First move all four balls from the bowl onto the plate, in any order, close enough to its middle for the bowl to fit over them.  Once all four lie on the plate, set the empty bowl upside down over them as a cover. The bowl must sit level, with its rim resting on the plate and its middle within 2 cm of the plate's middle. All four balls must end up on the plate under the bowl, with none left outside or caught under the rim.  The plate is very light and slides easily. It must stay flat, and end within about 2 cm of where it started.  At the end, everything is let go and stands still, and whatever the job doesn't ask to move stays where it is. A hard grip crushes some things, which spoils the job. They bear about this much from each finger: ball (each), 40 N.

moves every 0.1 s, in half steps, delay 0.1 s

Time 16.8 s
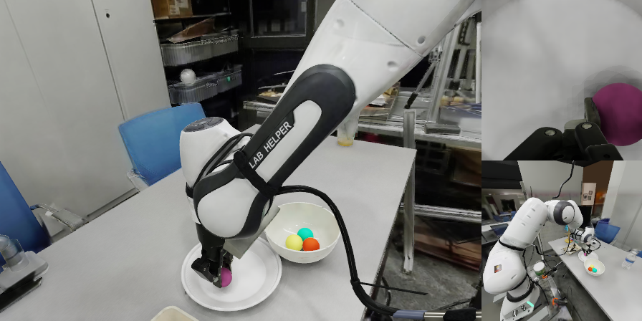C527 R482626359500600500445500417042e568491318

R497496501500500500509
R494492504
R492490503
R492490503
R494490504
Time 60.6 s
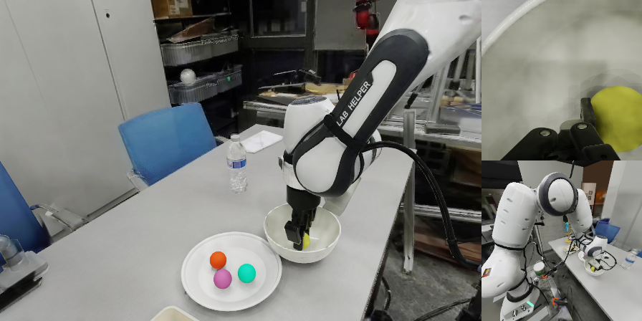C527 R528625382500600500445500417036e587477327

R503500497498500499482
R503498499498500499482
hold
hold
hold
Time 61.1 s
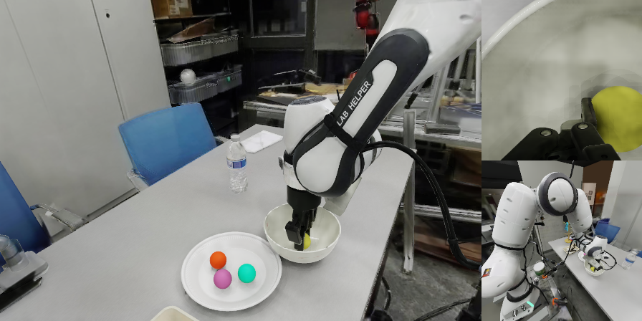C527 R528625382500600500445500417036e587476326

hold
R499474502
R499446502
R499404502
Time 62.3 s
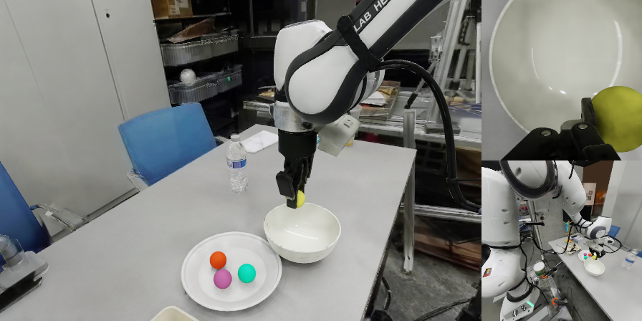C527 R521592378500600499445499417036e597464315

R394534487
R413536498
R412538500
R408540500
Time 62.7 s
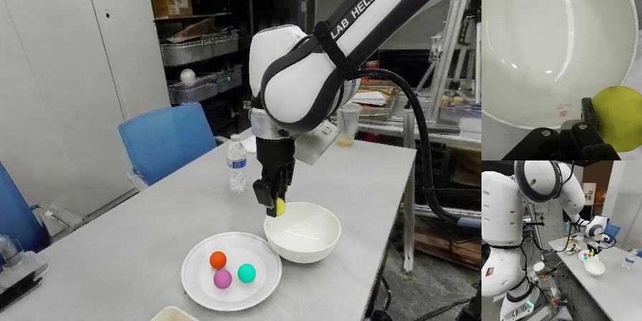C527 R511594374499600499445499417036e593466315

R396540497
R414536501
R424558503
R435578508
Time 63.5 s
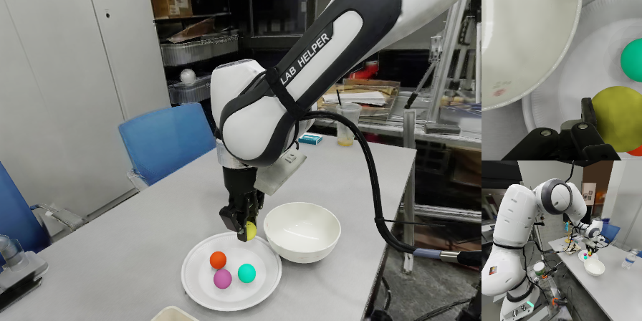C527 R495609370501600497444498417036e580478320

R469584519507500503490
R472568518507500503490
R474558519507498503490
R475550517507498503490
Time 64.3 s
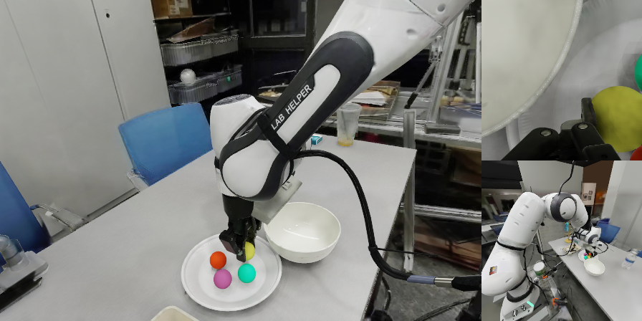C527 R494621370501600497444498417036e575485323

R477542516505500502490
R477536516507500503490
R477532516507500503490
R478528514507498503490
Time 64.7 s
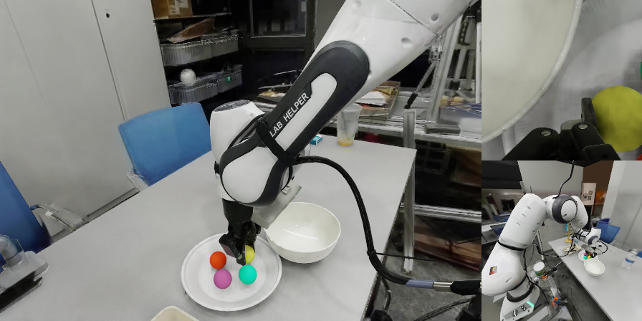C527 R494623370502600497444498417036e574487323

R480524515507498503490
R480524515507498503490
R480524515505498502490
R483522512
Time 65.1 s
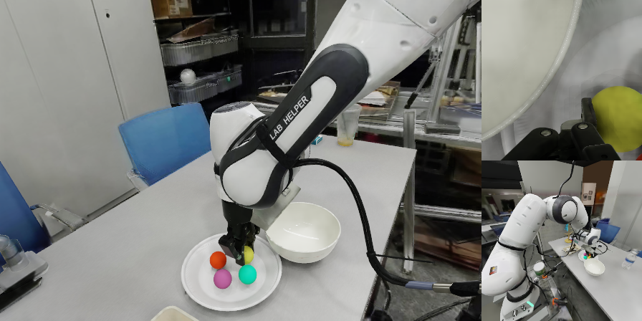C527 R493624371501600498444499417036e574488323

R487516509
R492508507
R496500505
hold
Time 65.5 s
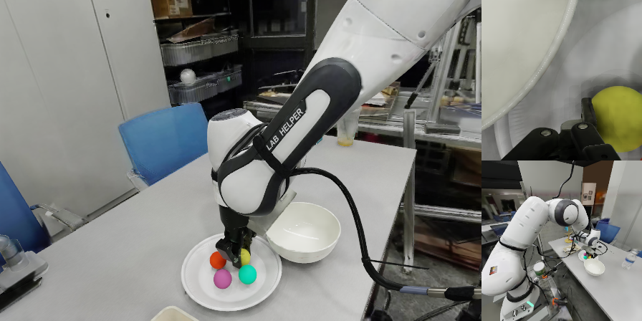C527 R491627373500600500445500417036e572490324

R503496499
R503498497
R505498498
R505498498
R505498498
R504498495
R504498495
R504498495
R504498495
R504498495
R504498495
R505498498
R505498498
R503498497
R503496497
R503496499
R503496499
R503496499500500500515
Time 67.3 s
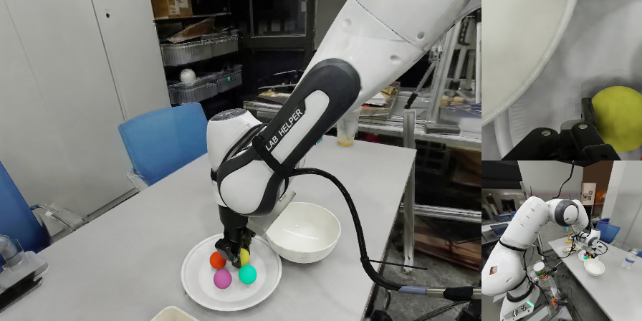C527 R491627373500600500445500417036e572490324

R503496499500500500515
R503496499500500500515
R503496499500500500506
hold
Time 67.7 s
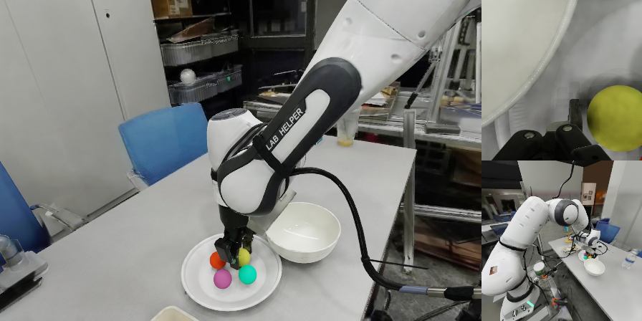C527 R491626372500600500445500417052e572490324

hold
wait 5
R497478501
R497454501
R496414498
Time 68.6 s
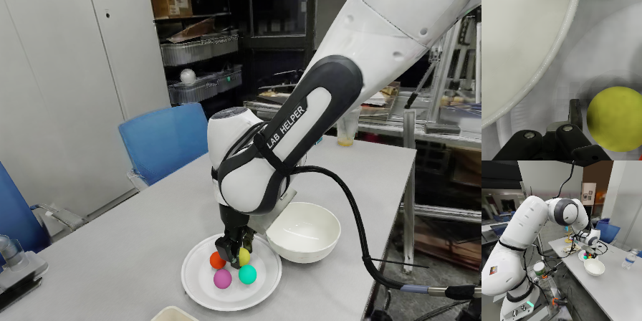C527 R491624372500600500445500417052e573488323

R498384495
R490366482
R485362469
R477370453
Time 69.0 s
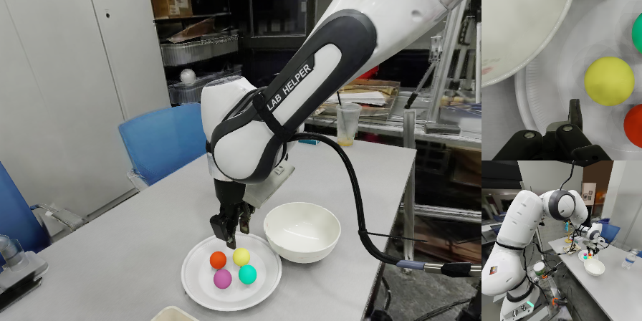C527 R490606373501600500445501417052e578481320

R471380443
R474406446
R476428456
R484460473
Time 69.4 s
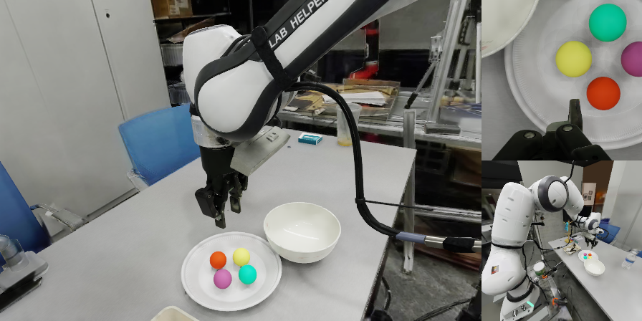C527 R486589365501600500445501417052e582474315

R488484488
R491500496
R492506499
R492506499
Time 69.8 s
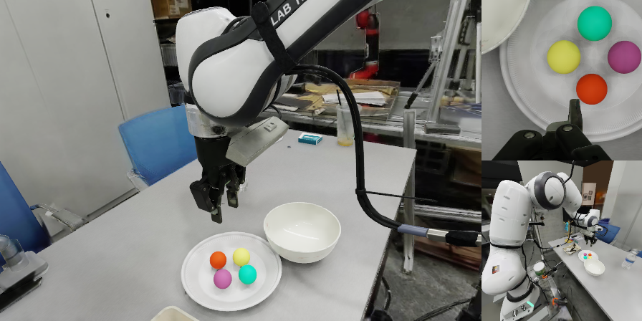C527 R486586364501600500445501417052e583472313

R490506498
R490506498
R492506499
R492506499
R493504501
R492502503
R492500503
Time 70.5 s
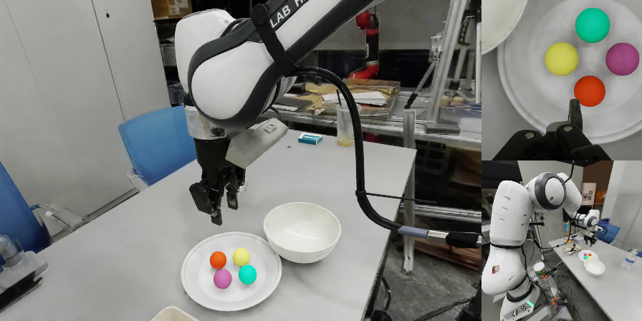C527 R486587363501600500445501417052e582472313

R492498503
R492498503
R495500502
hold
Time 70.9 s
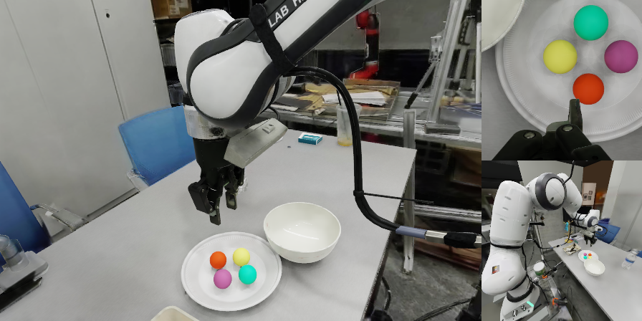C527 R485587363500600500445500417052e582473313

hold
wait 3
R521504516500492500500
R541506531499484502500
R562512548497474501500
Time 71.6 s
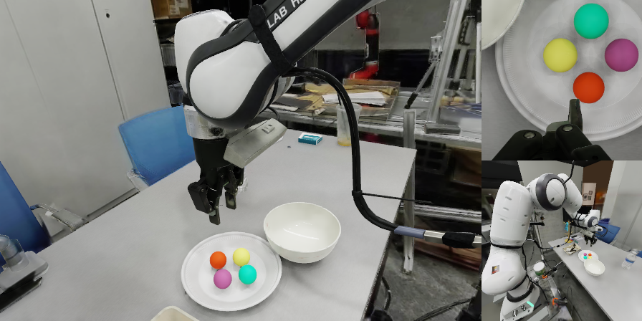C527 R486587365501600500446500416052e583473315

R578514555497468501500
R583514550497466503500
R584512547498464504500
R587508541498462504500
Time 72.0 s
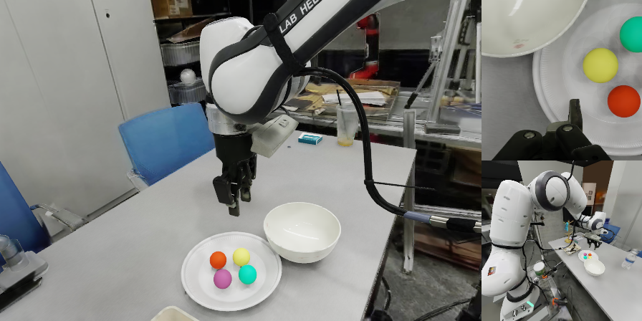C527 R494590374501600498456499410052e585473318

R588504539498462504500
R590502538498462504495
R591500541498462504495
R589502540498462504500
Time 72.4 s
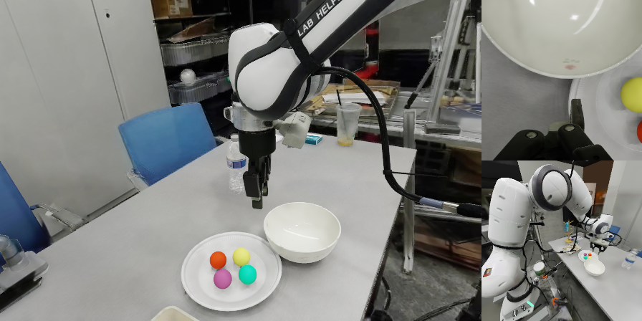C527 R507593384501600496474496404046e590472322

R585502536500464504500
R576500530500468504500
R566500523500472504500
R555496514500474504500
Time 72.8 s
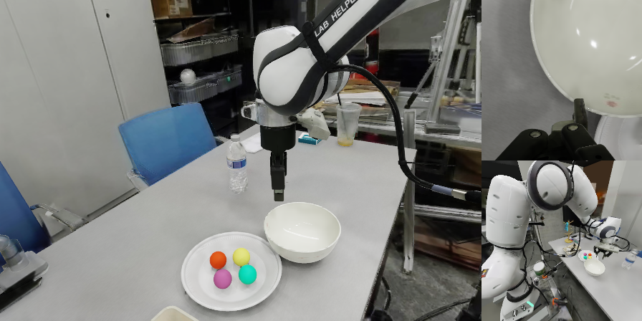C527 R518595392501600495488495401046e594471325

R544494509500478504500
R538494504501482503500
R532494501501484503500
R531494499501486503500
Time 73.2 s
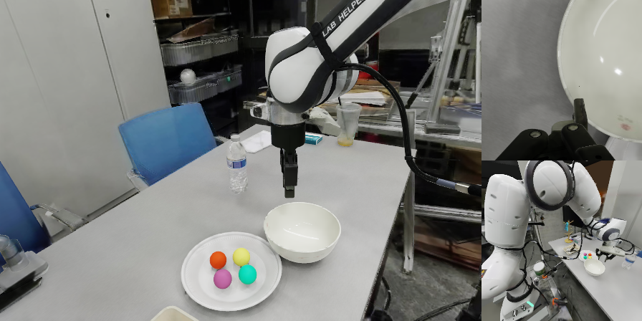C527 R522596395501600494495494400046e595471326

R529492500501488503500
R529492500501488503500
R529492500501488503500
R528494497501488503500
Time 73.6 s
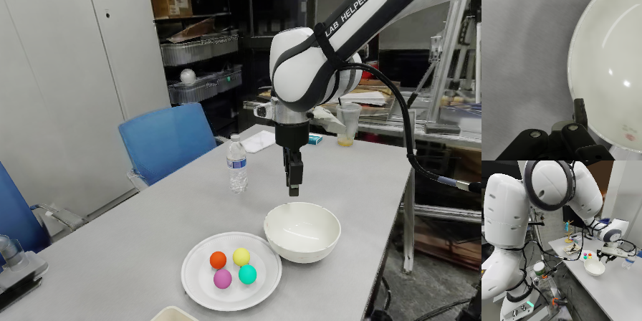C527 R525596397501600494499494400046e596471327

R523492493501490503500
R518492490503492503500
R514492489503494503500
R512490488504494502500
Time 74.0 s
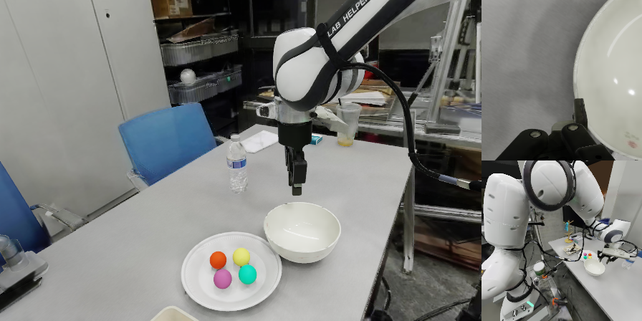C527 R526597398501600493501493400046e597471327

R512490488
R514490489
R514490489
R512492492
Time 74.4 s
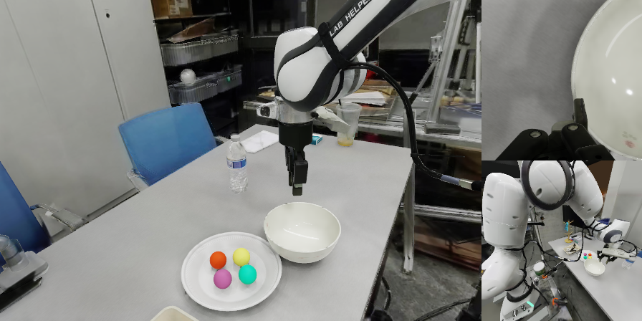C527 R526596397501600494503494400046e597470327

R509496495
R504500500
hold
R500504504
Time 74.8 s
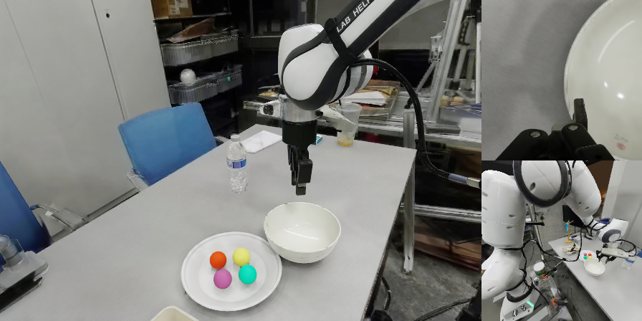C527 R528595395500600495504495400046e599468325

R498504505
R498502505
R496502505
R497502503
R497502503
R497502503
R497502503
R497502503
R497502503
R497502503
R497502503
R497502503
R497502503
hold
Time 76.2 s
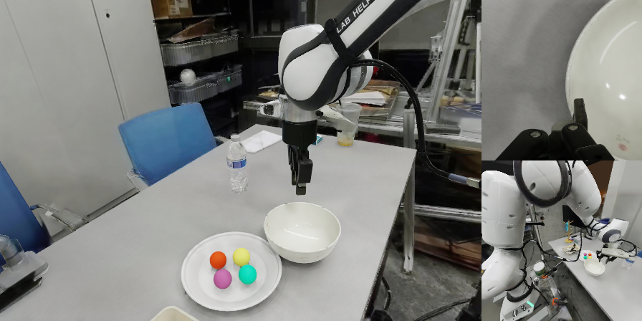C527 R528595396500600495504495400046e598468325

hold
hold
hold
hold
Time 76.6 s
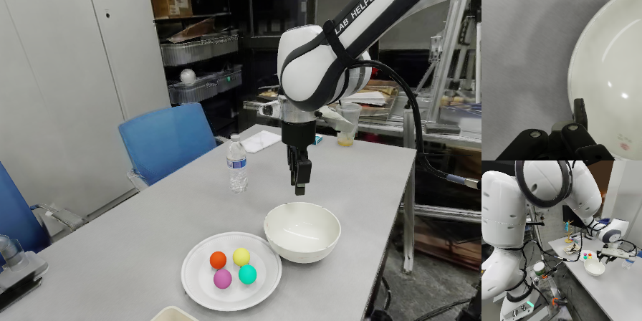C527 R527595396500600495504495400046e598470326

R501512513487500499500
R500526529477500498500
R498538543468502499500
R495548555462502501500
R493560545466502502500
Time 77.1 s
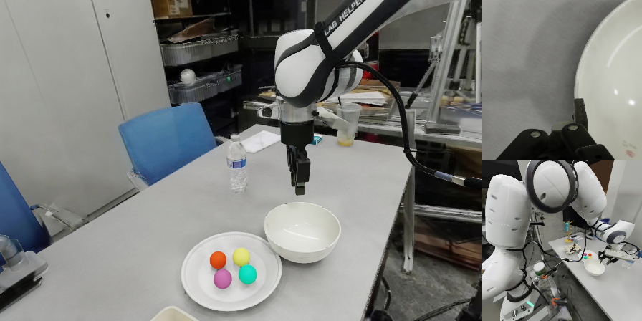C527 R528598399502599487504487401046e596473330

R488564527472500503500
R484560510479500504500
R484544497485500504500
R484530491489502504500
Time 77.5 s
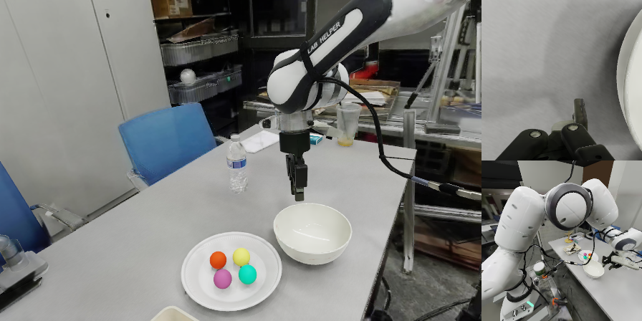C527 R529608405503597477503476403046e593483339

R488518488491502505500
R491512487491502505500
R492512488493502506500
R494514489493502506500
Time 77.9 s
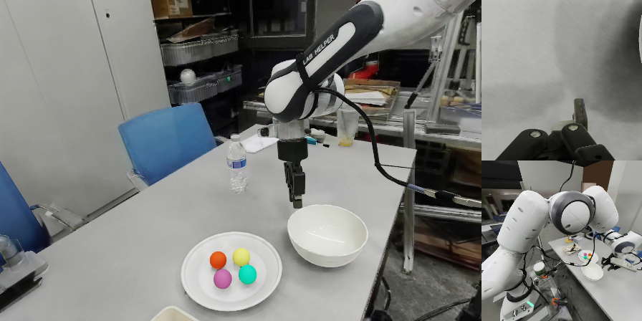C527 R528612404503597475503474403046e592487341

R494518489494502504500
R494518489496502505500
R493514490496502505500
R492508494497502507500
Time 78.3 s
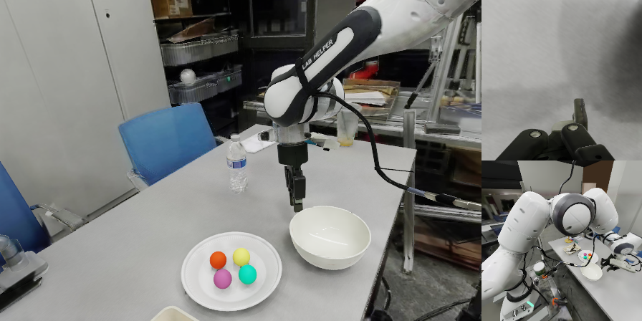C527 R528615403504596473503473404046e591488342

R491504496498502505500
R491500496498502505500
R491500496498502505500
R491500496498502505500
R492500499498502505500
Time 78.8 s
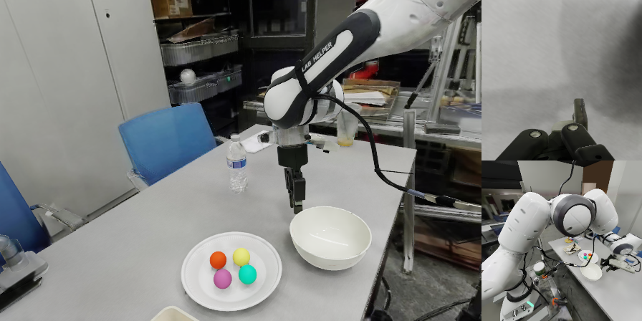C527 R528615402503596473503473404046e591488342

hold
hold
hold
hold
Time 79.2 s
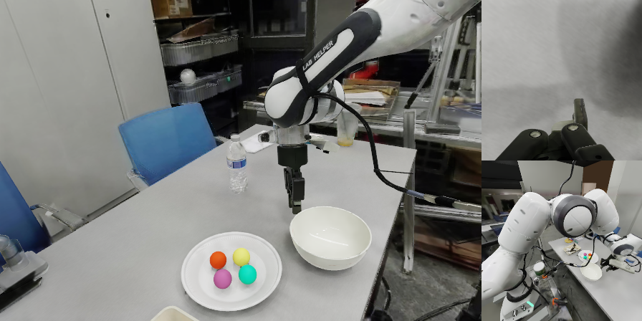C527 R527615402501596472503472404046e592488343

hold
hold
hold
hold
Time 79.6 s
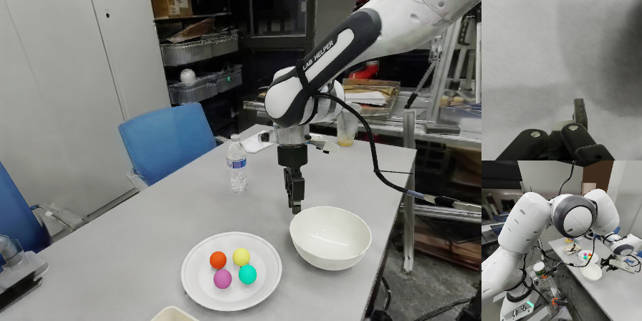C527 R527615402501596472503472404046e592488342

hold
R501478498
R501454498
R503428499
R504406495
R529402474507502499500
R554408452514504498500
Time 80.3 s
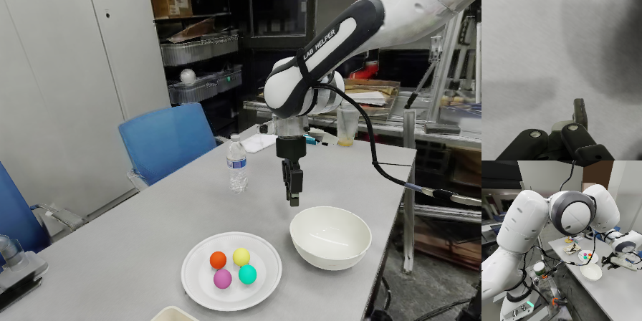C527 R525607404500597474504475403046e594484340

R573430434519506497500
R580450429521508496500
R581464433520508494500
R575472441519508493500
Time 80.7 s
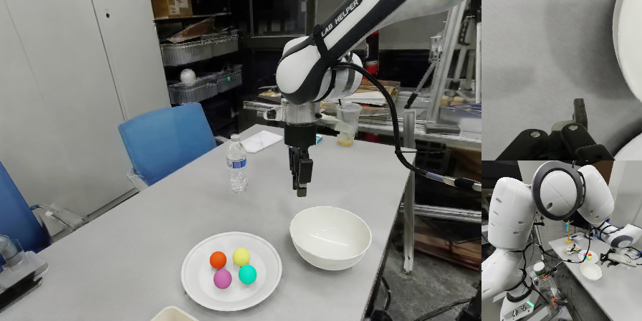C527 R531600398498598482503482402046e599473332

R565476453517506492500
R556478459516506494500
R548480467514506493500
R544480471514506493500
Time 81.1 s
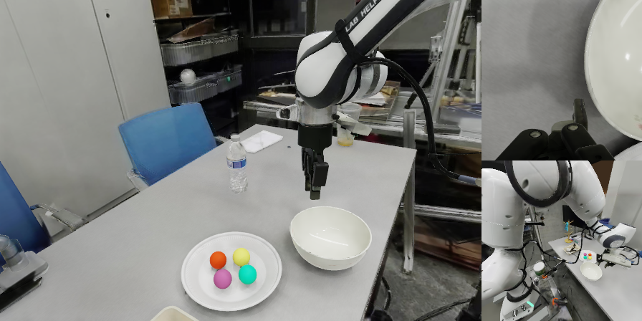C527 R537598393497599487502487401046e602467326

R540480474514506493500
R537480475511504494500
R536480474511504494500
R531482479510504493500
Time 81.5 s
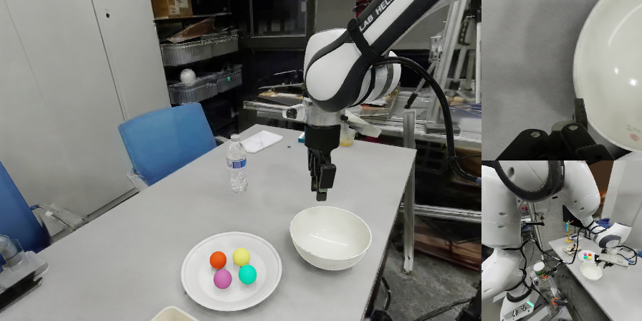C527 R539597391498600491501491400046e604464323

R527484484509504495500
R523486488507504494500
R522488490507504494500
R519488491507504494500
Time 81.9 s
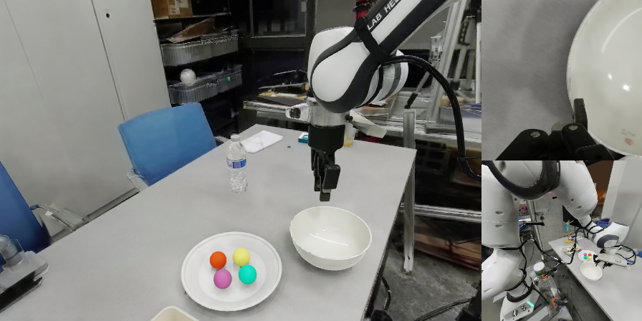C527 R540597390498600492501492400046e605463321

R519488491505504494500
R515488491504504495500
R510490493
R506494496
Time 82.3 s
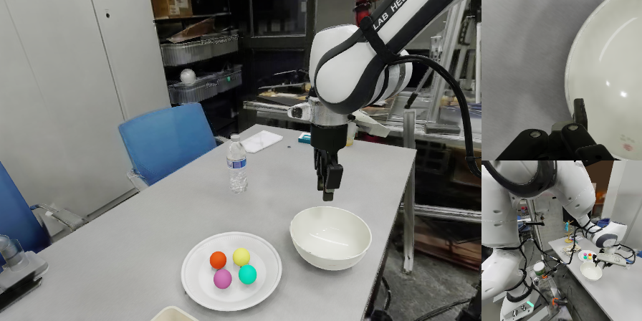C527 R542595389500600494499494400046e606462319

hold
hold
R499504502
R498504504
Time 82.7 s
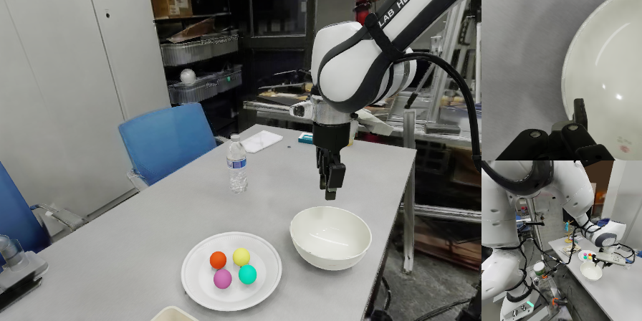C527 R543595389500600495499495400046e606461318

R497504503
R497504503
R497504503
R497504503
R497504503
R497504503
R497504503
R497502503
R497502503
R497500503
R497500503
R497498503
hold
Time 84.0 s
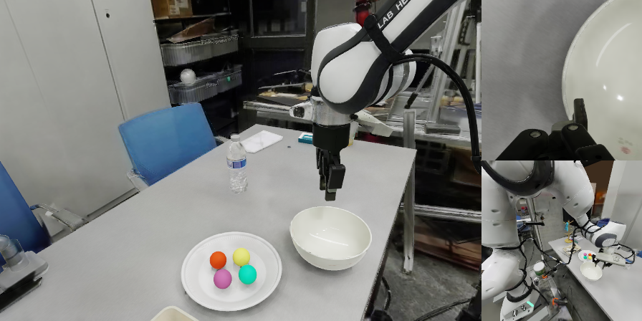C527 R543595389500600495499495400046e606462319

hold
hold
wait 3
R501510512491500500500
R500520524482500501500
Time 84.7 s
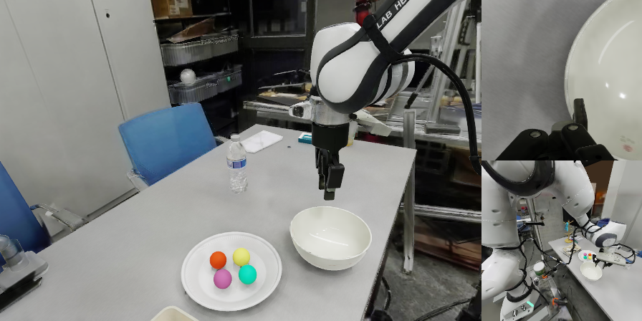C527 R542595390500600495499495400046e605463320

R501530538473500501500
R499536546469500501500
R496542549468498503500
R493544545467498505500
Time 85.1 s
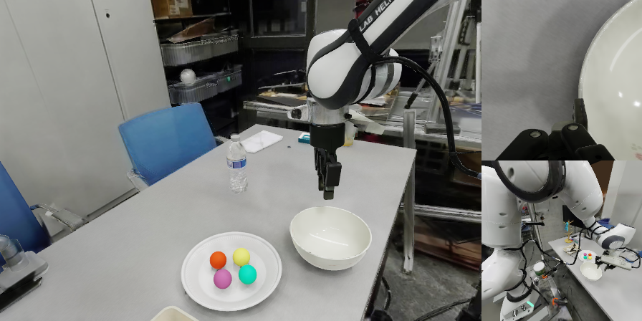C527 R544599395502599484498484401046e603467327

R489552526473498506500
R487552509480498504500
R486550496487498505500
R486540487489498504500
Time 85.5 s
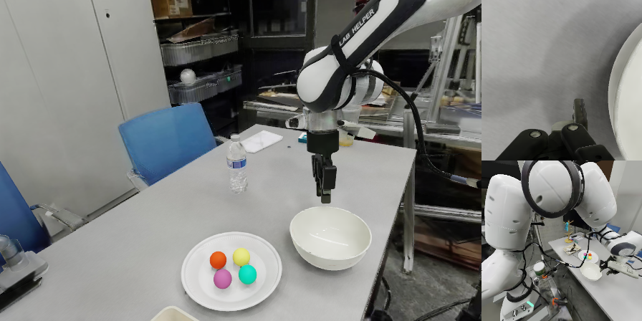C527 R544608399502597476498476403046e600474335

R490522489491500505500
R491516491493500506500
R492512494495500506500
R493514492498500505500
